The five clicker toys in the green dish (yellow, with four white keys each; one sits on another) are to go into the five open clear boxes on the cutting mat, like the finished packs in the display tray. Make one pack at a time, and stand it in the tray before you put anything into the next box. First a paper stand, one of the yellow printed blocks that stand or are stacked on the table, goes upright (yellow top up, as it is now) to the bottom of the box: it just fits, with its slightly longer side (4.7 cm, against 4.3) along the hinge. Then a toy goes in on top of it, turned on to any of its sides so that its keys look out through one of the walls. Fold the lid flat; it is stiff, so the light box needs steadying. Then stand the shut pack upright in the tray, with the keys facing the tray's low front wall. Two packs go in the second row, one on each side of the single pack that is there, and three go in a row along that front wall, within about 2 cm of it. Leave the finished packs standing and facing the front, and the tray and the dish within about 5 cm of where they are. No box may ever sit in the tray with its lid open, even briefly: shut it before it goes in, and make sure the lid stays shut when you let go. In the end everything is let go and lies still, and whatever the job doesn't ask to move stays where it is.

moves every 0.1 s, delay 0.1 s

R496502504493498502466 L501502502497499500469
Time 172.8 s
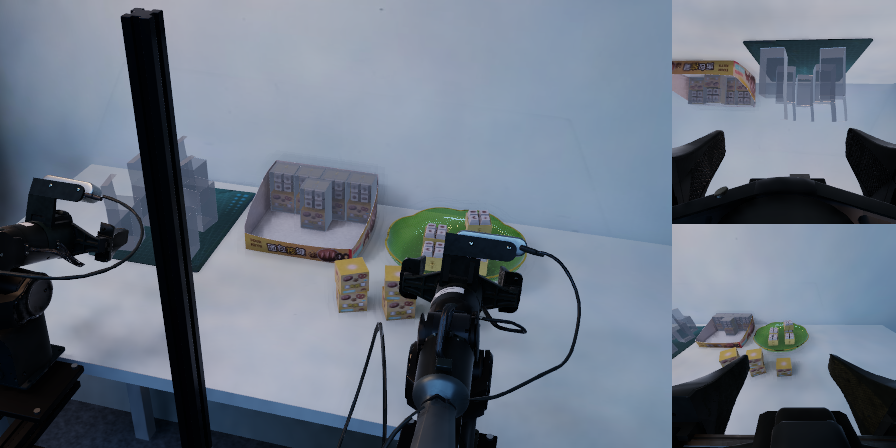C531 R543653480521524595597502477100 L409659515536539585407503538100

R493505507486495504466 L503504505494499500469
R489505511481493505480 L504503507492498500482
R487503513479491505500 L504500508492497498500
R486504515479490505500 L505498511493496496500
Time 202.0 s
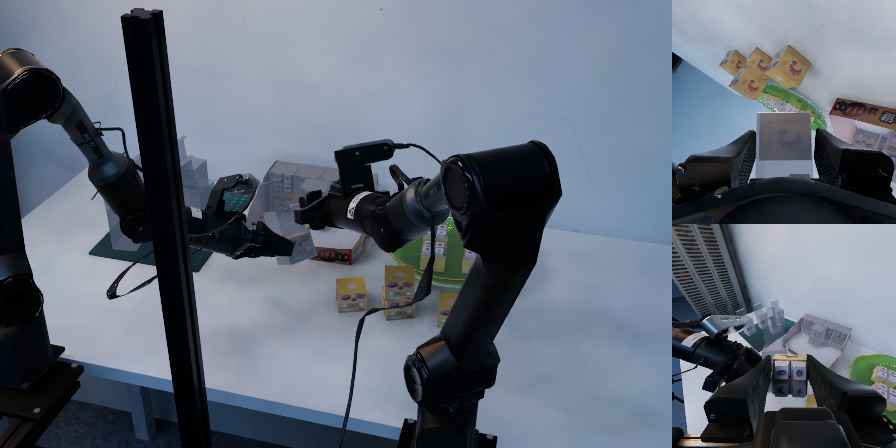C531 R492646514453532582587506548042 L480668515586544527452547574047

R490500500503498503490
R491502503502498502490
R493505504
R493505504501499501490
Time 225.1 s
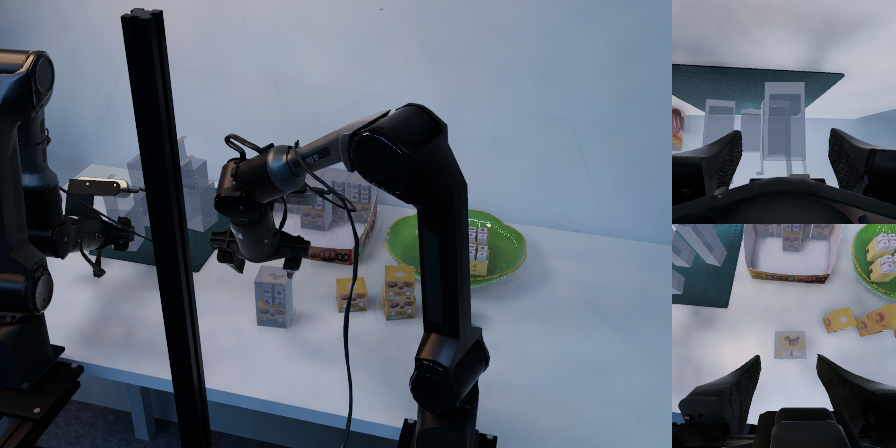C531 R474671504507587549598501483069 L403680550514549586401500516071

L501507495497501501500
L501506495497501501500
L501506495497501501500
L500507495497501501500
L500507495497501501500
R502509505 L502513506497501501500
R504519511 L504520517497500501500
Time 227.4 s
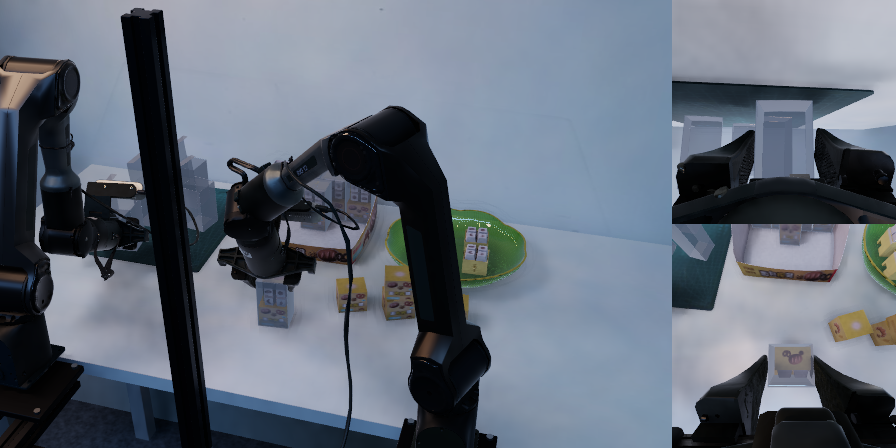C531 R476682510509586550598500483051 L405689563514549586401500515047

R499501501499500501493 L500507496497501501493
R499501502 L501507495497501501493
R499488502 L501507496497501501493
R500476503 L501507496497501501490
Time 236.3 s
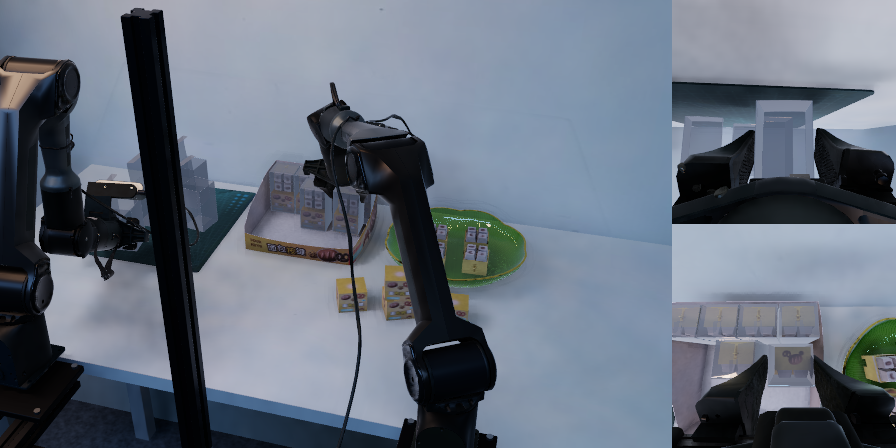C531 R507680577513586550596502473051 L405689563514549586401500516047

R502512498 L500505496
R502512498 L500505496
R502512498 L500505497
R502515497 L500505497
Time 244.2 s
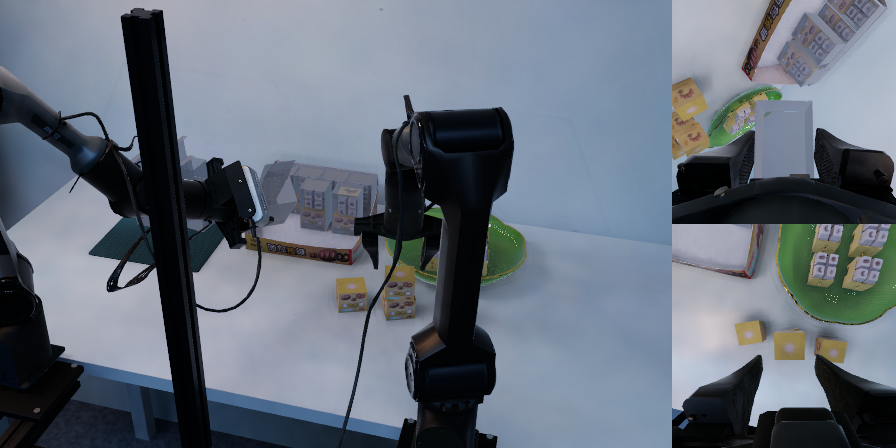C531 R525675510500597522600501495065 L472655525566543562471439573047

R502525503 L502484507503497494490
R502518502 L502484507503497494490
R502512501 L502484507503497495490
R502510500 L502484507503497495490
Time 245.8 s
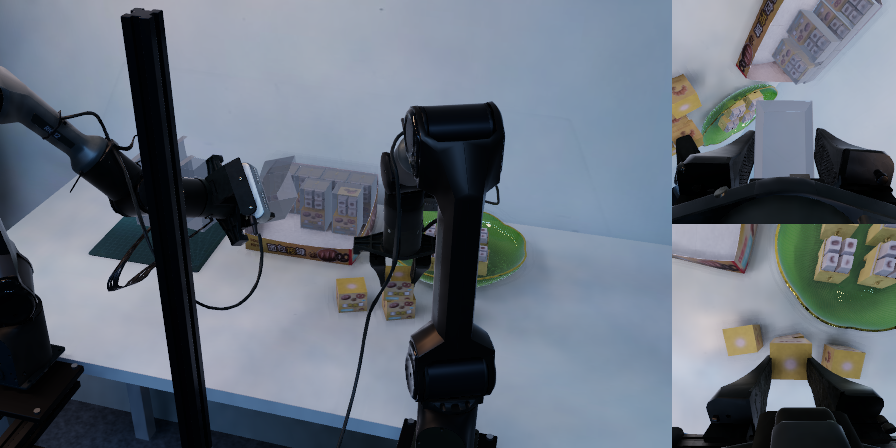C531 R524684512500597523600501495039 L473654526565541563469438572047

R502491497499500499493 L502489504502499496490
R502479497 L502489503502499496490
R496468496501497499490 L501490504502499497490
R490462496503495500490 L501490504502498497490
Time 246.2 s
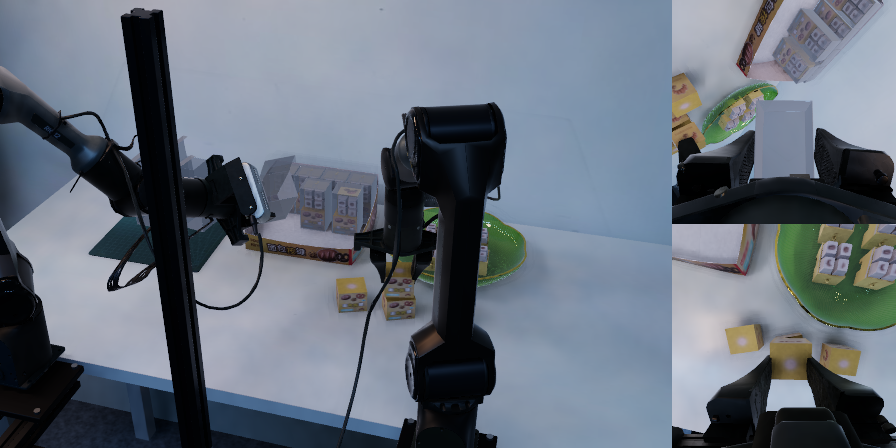C531 R525680512500597523600501495039 L473654526566541563469438573047

R481465493506492501490 L501490504502498497490
R474468492509489502490 L501490504502498497490
R470470491510488503490 L501490504502498497490
R469473489510487503490 L501489504502499497490
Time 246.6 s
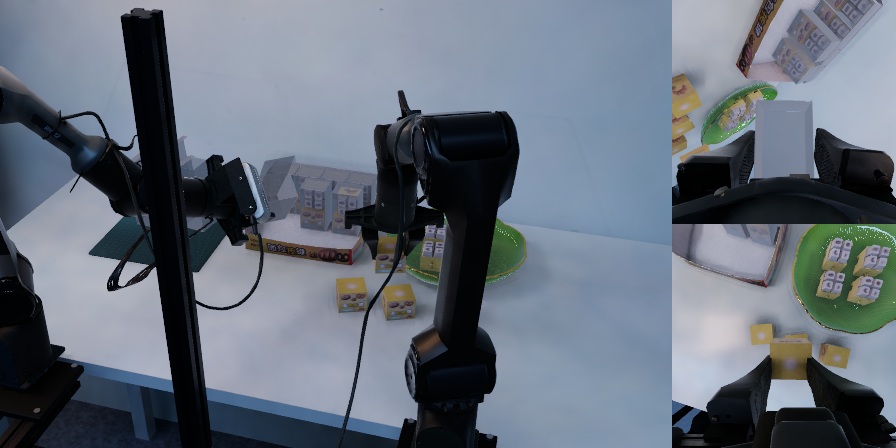C531 R519668511497595531600502504039 L473654526566541563469438572047

R469475489511487503490 L501489504502499497490
R469475490511487503490 L501489504502499497490
R469474490512487504490 L502490504502499496490
R469474491512487504490 L502489503502499496490
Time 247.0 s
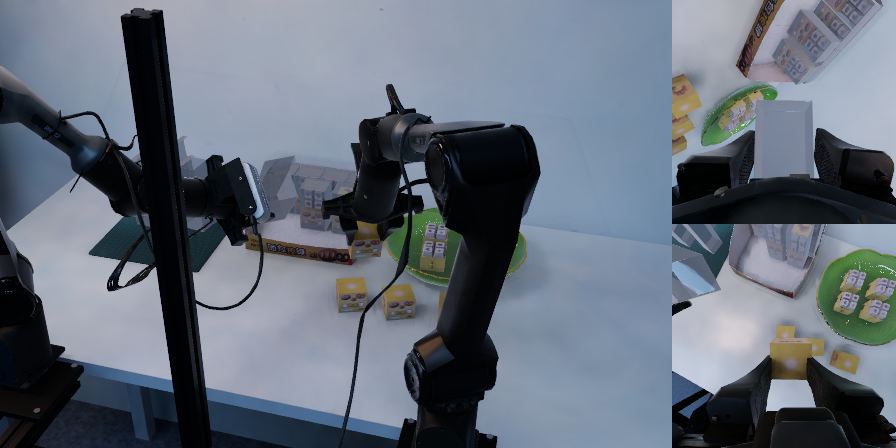C531 R509659508488590542598505518039 L473654526566541563469438573047

R469474491511487505490 L502489503502499496490
R469474491511487505490 L501490504502498497490
R469474490511487505490 L501490504502498497490
R468473490511487505490 L501490505502498497490
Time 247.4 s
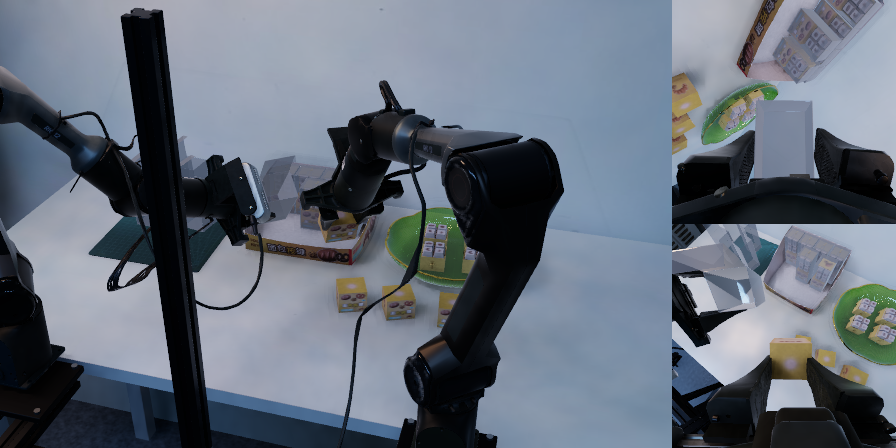C531 R499650505477583550594506533039 L473654526566541563469439573047

R468474493510488505490 L501489505502498497490
R467474496509488505490 L501489504502498497490
R475480503507492504490 L501489504502499497490
R482485508505495503490 L501490504502499497490
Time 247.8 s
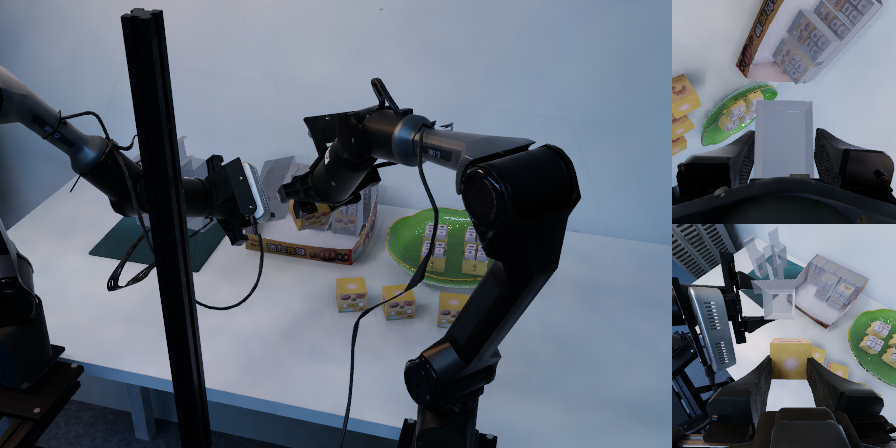C531 R490643503466577554589507546039 L473654526566541563469438572047

R488491510503498502490 L502489504502499496490
R490495510 L502489503502499496490
R490497509 L502489503502499496490
R490497509 L501490504502498497490
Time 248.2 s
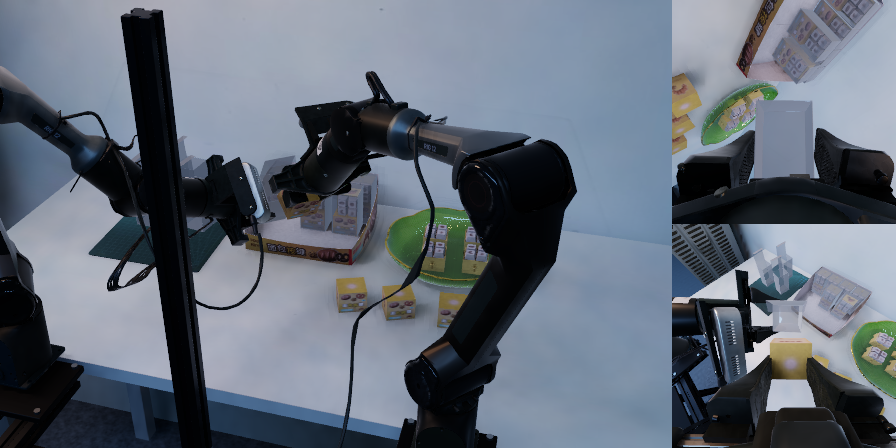C531 R487641506464575556588507548039 L473654526566541563469439573047

R490496509 L501490504502498497490
R493496507 L500490505502498497490
R495497504 L501489504502499497490
R496498502 L501489504502499497490
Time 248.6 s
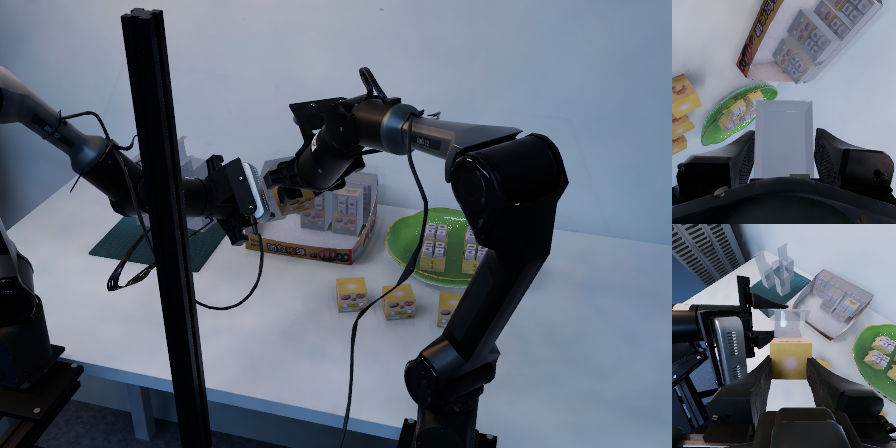C531 R485640507464575555587507548039 L473654526566541563469438572047

R496498502 L501490504502498496490
R496498502 L501490504502499496490
R497498502 L501489504502498496490
R497498502 L501490504502498497490
R497498503 L501490504502498497490
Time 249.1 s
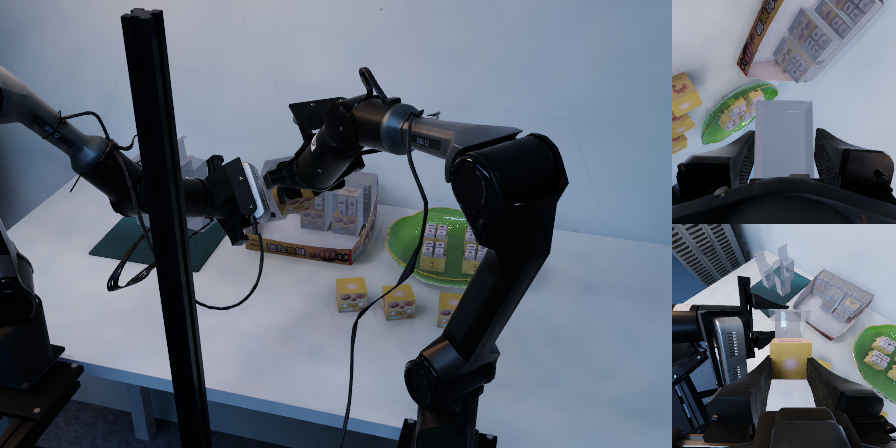C531 R485640507463575555587507548039 L473654526566541563469439573047

R497498503 L500490505502498497490
R497498502 L501489504502499497490
R497498502 L501489504502499497490
R497498502 L501490504502499497490
R497498503 L501490504502499497490
R497498503 L501489504502499497490
R497498502 L501489504502498497490
R497498502 L501490504502498497490
R497498502 L501490504502499497490
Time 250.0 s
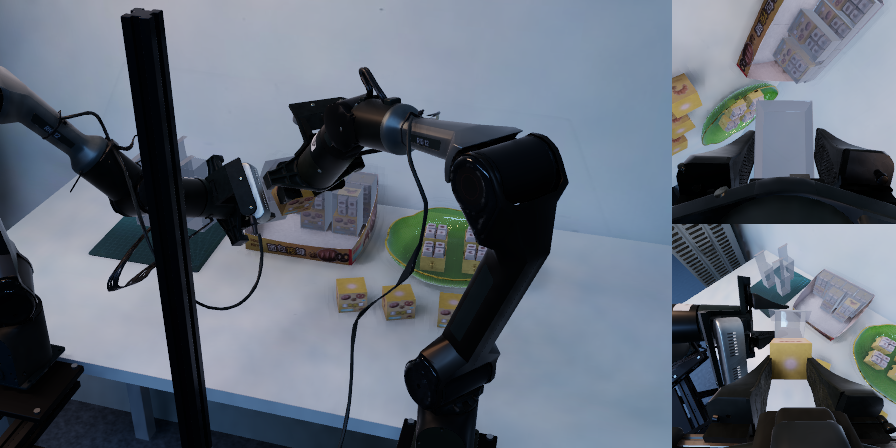C531 R485640507463575555587507548039 L473654526566541563470438573047

R497498502 L501489504502498496490
R497498502 L501489504502498496490
R497498502 L501489504502498496490
R497498502 L501489504502498496490
R497498502 L501489504502498496490
R498498502 L501489504502498496490
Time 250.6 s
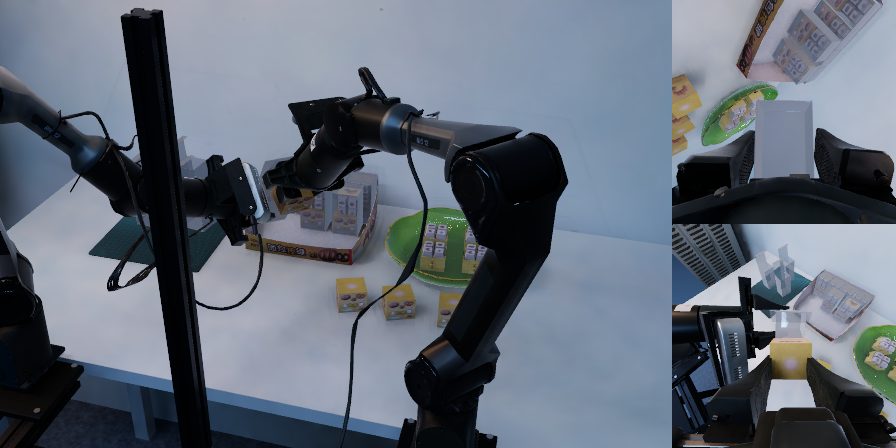C531 R484640508463575556587507549039 L473654526566542563469438572047

L501489504502498496490
L501490504502499497490
L501492503
L501494502
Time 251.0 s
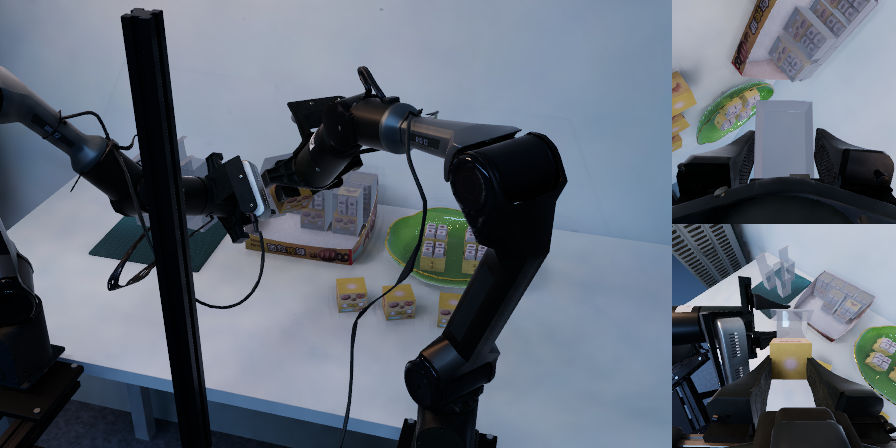C531 R484640508463574556587507549039 L473653527566540564468438571047

L500495501
L500495501
R498500503501500500490 L500495502
R496499505 L500495502
R496499505501500501490 L500496501
R495499505 L500495501
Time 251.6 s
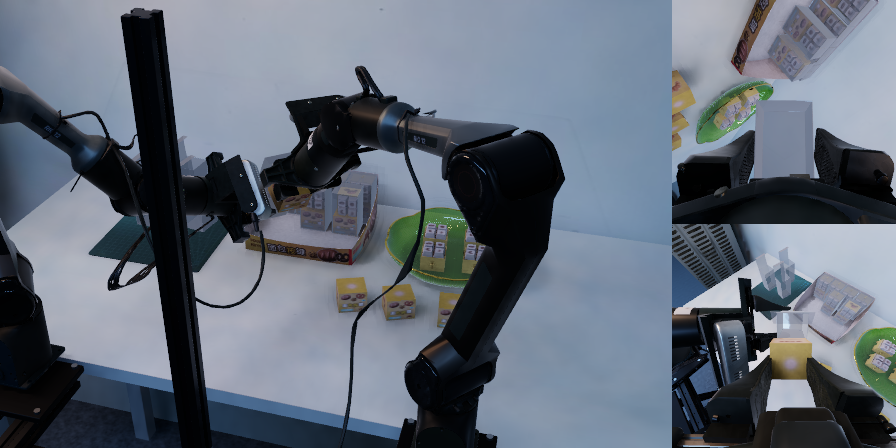C531 R483640509463574556587507549039 L473653527566540564468438571047

R495499505501501501490 L500495502
R496499505 L500496501
R496499505 L500496501
R495499506501501501490 L500496501
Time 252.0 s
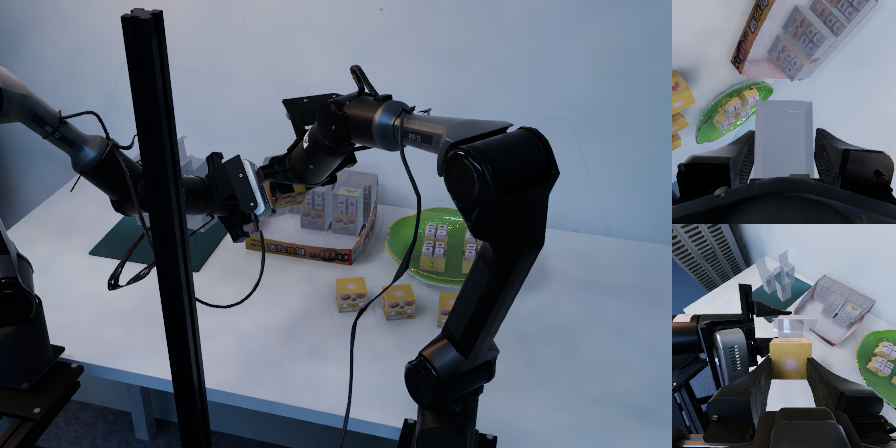C531 R482640511463573557588507548039 L473653527566539564468438571047

R495499505 L500496501
R495499505 L500496501
R495499506501501501490 L500496501
R496499505 L500497501
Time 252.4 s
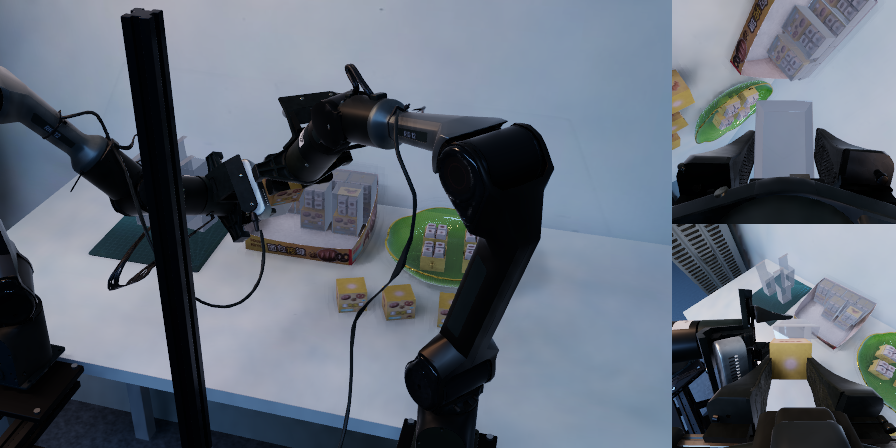C531 R480639512463572558588507547039 L473652527566539564467438571047

R497500506 L500497501
R498501507 L500498501
R499501506 L500498501
R500501507
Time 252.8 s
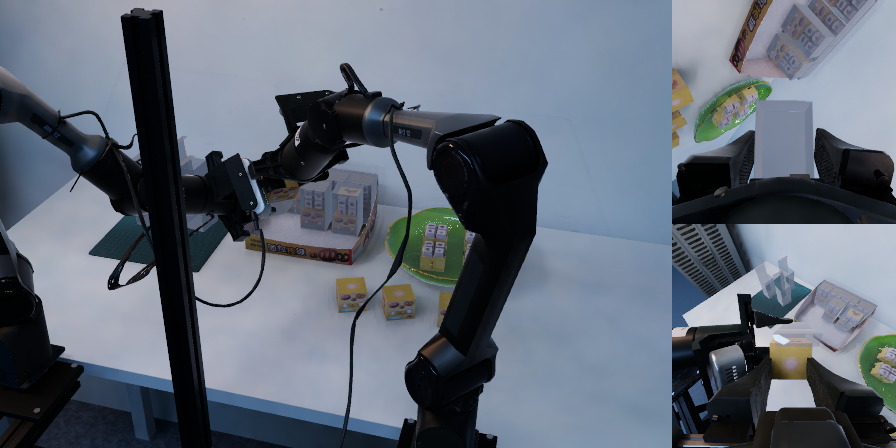C531 R479639514463572559588508547039 L473652527566539564467438571047

R501501508 L500498501
R501502507
R503502508 L501498500
R504502509 L501498499
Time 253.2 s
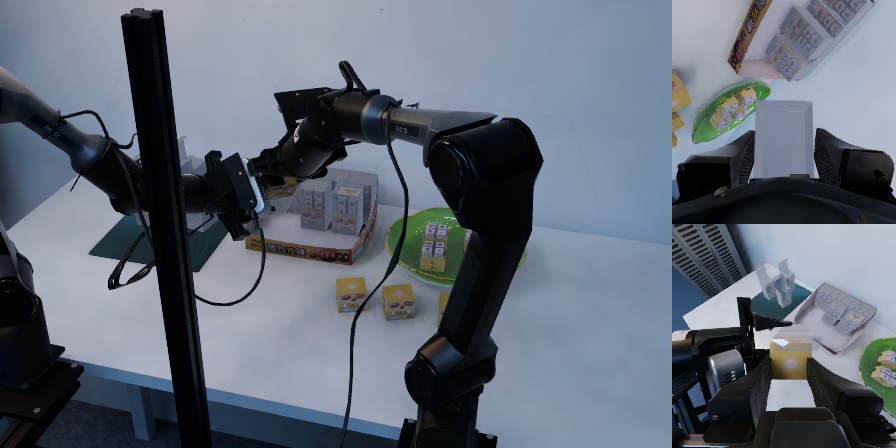C531 R478639516462571559588508547039 L473652527565539565466438571047

R504503508 L501498498
R504504508 L502498498
R505504509 L502498498
R500500500500500500490 L502498498
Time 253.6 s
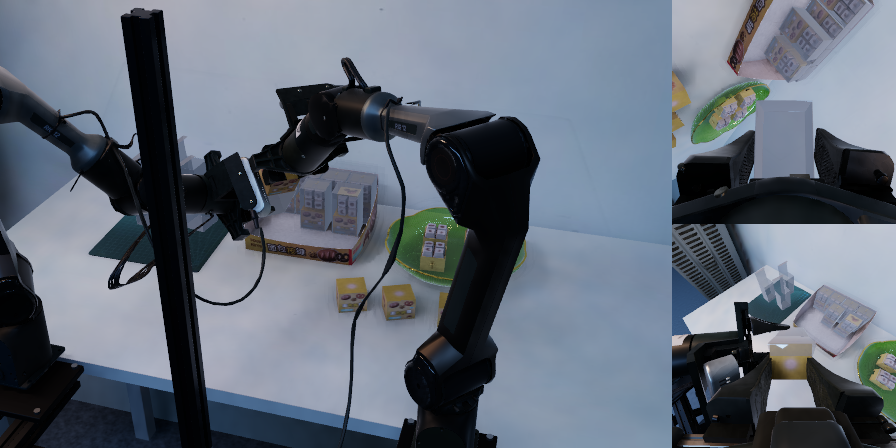C531 R479639518462571559588507548039 L473652528565539565466438571047

R500500500 L502499498
hold
hold
hold
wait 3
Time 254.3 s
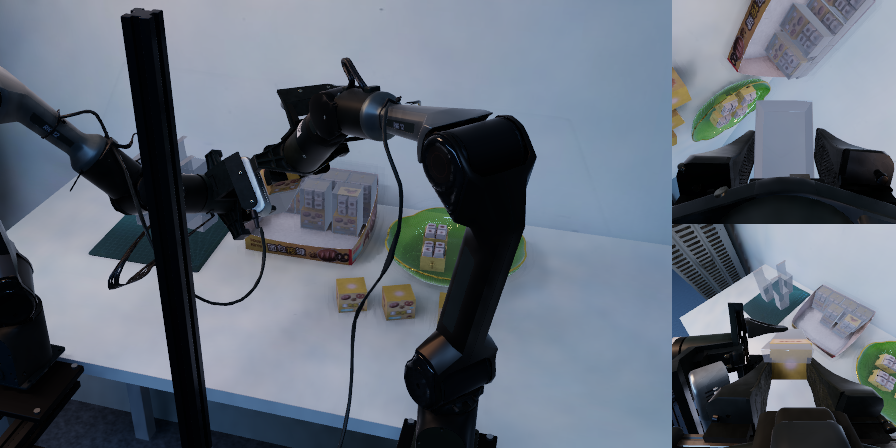C531 R479639519462571559588507548039 L473651527566538565466438571047

hold
hold
R500501501
R499503503499501499490
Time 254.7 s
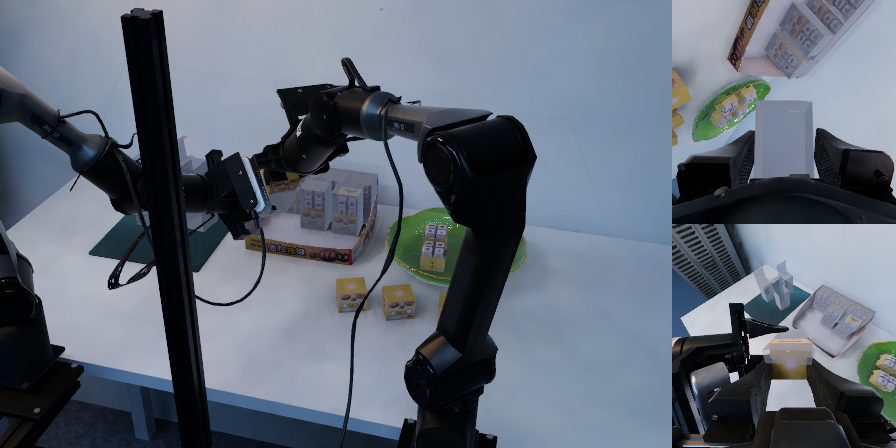C531 R479639519462571559588507548039 L473651527566538565467438571047

R499505504
R498506506
R498505505
R498502504
R499501504
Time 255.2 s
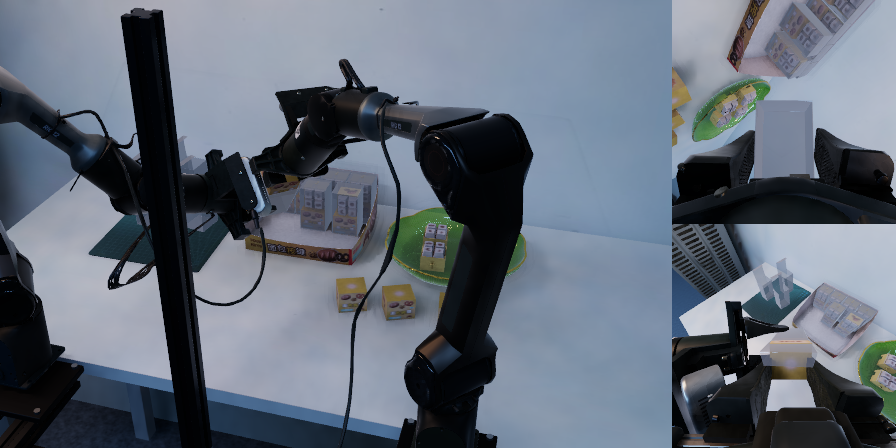C531 R479640520462572558588508548039 L473651527566538565467438571047

R500500504
R499501503
R499500503
R499501503
R500501503
R500501503
R499501503
R499501503
R500501503
R500501503
R499501503
R499501503
R500501503
R500501503
R499500503
R499501503
R500501503
R500501503
R500501503
R500501503
R500501503
R500500502
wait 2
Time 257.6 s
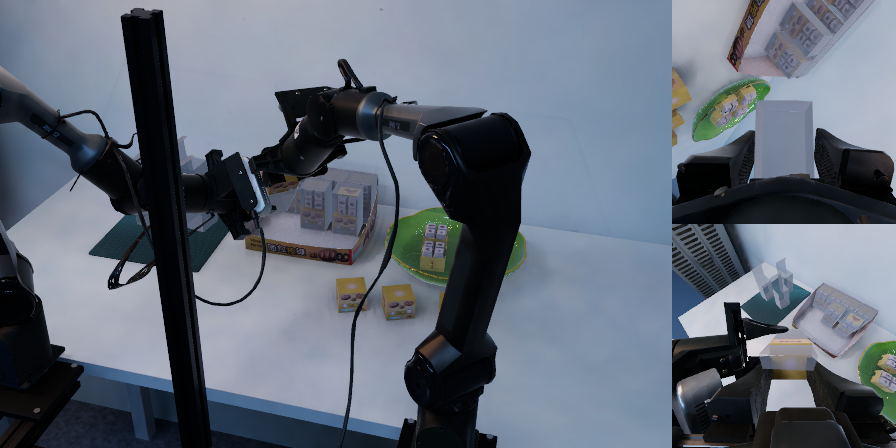C531 R478641520462572558588507547039 L473651527566538565467438571047

hold
R500500501500500499514
R500499501500500499512
R500500500500500499507
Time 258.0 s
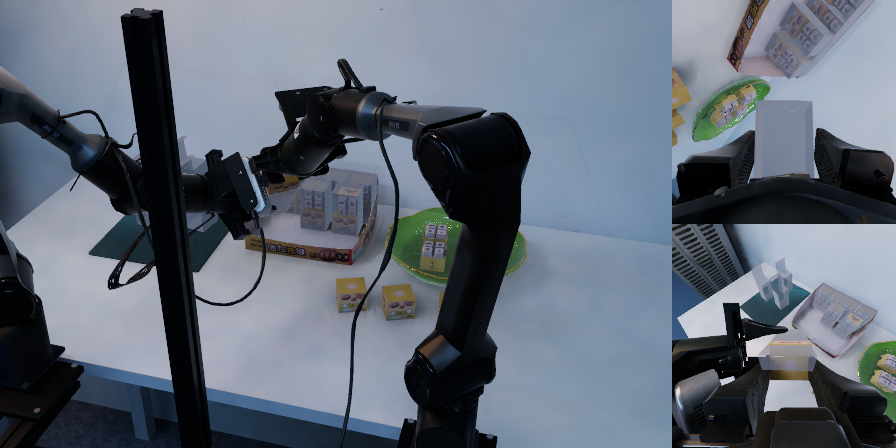C531 R479640521463572559588507547046 L473651527566538565467438571047

R500501499
R500502498
R500503498
R503504492
